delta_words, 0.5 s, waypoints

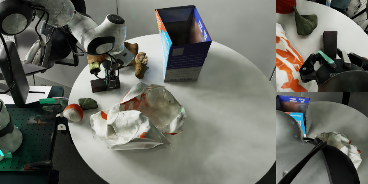R -121 1159 1051, -12 99 -3, -23 1 97, 64. Camera 1179, 0 76 65, 100 -1 0

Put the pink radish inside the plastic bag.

R left 13 up 68 near 34 tipnear 3 ccw 2 tipleft 8 open 23
